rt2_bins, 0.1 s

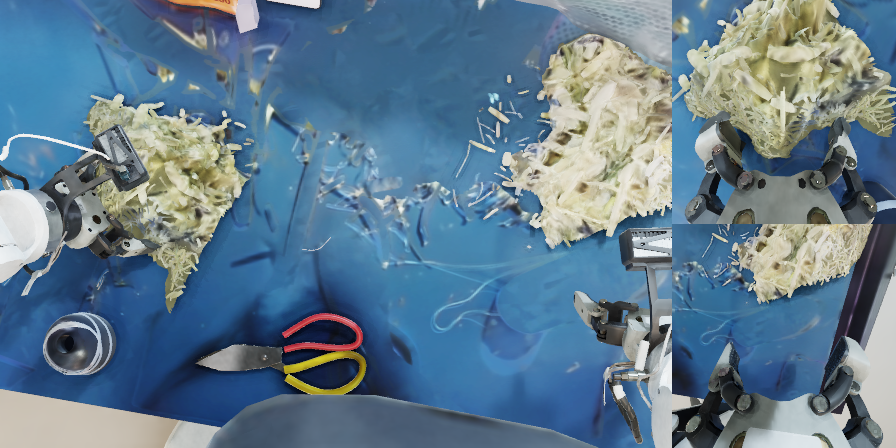R 332 -293 117, 55 9 -83, 20 -98 3, 120. L 357 313 10, 39 -40 -83, -75 -66 -3, 120. Camera 194 20 1053, 17 3 -99, 16 -99 0

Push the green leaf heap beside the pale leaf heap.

0 127 128 129 128 128 128 0 132 121 128 129 128 130 0
